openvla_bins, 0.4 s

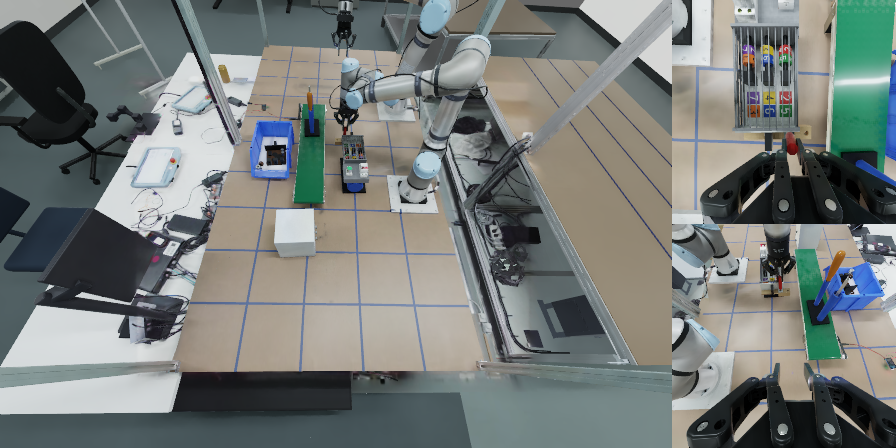R 39 -967 1320, -6 84 55, -100 -5 -2, 40. L 50 -526 1275, -4 57 82, -100 2 -6, 18. Camera 1032, 5 -49 -87

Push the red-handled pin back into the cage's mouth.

128 128 128 128 128 128 115 128 130 131 128 128 128 0
